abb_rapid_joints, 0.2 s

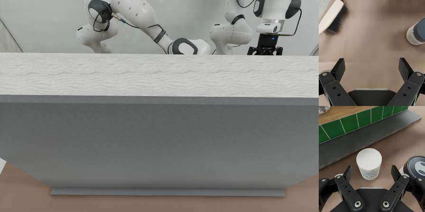R joints 32 26 26 -97 -68 103 120, 528 33 152, 67 -43 -60, -54 -84 0, 87. L joints -15 -59 16 -157 16 126 -8, 373 450 274, 44 1 -90, 2 -100 0, 88. Camera 1055 -30 879, -60 0 -80, -1 100 1
T_ROB_R: MoveAbsJ [32.5,26.2,26.4,-96.9,-67.5,103.1,119.7], vmax, fine, tool0;
T_ROB_R: g_MoveTo 86.5;
T_ROB_L: MoveAbsJ [-15.1,-59.0,15.6,-156.6,16.4,125.8,-7.6], vmax, fine, tool0;
T_ROB_L: g_MoveTo 87.6;

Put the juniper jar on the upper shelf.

T_ROB_R: MoveAbsJ [33.2,28.7,26.2,-95.7,-68.5,103.3,120.1], vmax, fine, tool0;
T_ROB_R: g_MoveTo 87.6;
T_ROB_L: MoveAbsJ [-15.1,-60.7,15.9,-158.3,16.7,127.3,-6.7], vmax, fine, tool0;
